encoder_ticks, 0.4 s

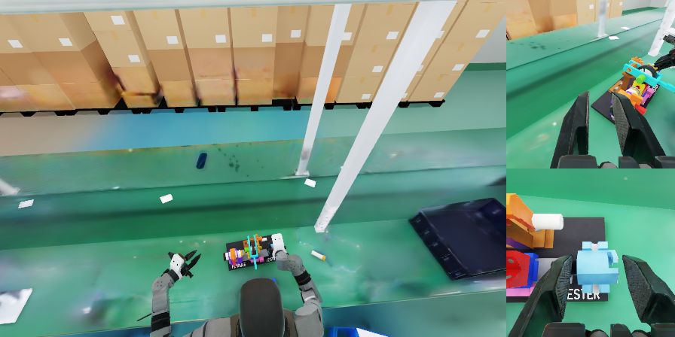R joints -35 -22 11 -12 74 66 -57, 343 -101 91, 69 6 -72, 10 -100 1, 46. L joints 12 67 31 -4 -58 16 -55, 280 252 234, 73 -64 -23, -66 -75 0, 20. Camera -47 25 1129, 66 -4 -75, -7 -100 -1
1652,1797,2177,1913,2888,2804,1400,46,2181,2810,2398,1999,1394,2232,1424,20

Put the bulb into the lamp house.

1666,1808,2120,1831,3033,2874,1246,46,2181,2810,2398,1999,1394,2232,1424,19
